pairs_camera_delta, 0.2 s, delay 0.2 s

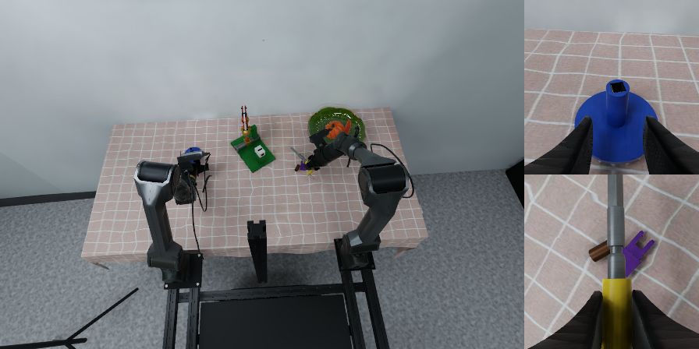R 188 -37 1079, -34 29 89, 79 -42 44, 19. L -285 -65 1125, -12 -61 78, 99 -13 5, 33. Camera 1011, -2 -46 -89

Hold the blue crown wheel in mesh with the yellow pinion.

R: position x=+2 y=-8 z=-8 rotation rx=+0.4 ry=-0.1 rz=+0.6 grip=-19 | L: position x=+0 y=+0 z=+0 grip=+1
